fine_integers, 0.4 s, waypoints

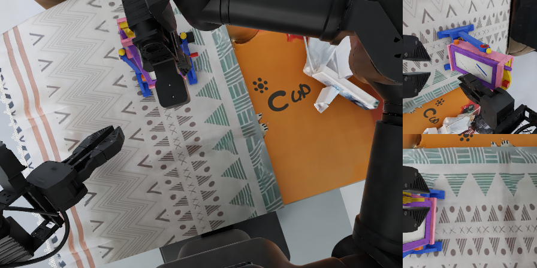R 429 -49 165, -9 -11 -99, 2 99 -12, 22. L 321 114 260, 42 -59 -69, -37 -80 47, 18. Camera 271 -55 808, -1 -1 -100, -31 -95 1
42910,-4926,16547,-448,-30492,1751,2204,32099,11358,25966,24310,-3116,7111,1763

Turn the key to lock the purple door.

42849,-5143,15353,-508,-30495,1740,2196,32098,11356,25976,24312,-3125,7109,1815
